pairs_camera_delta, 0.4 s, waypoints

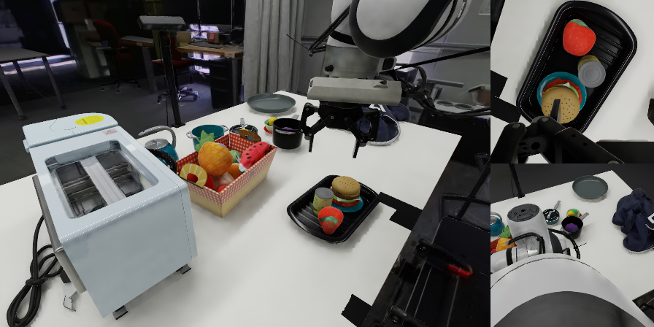R 188 -21 544, 1 85 53, -95 -15 27, 88. Camera 444, 0 -85 -53

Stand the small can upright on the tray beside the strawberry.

done
